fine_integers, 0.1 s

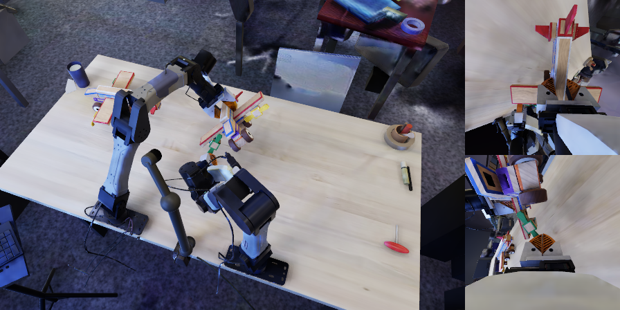R 290 16 74, 90 17 -40, -21 -62 -75, 0. L 459 5 149, 13 -60 -79, 54 -63 56, 31. Camera -246 -248 1037, 51 17 -85, 32 -95 0
29006,1563,7366,-20558,8335,-12232,0,45935,541,14881,23699,7536,-778,3139

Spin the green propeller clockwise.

29632,4123,9647,-20269,8741,-12455,0,45937,540,14883,23698,7535,-776,0
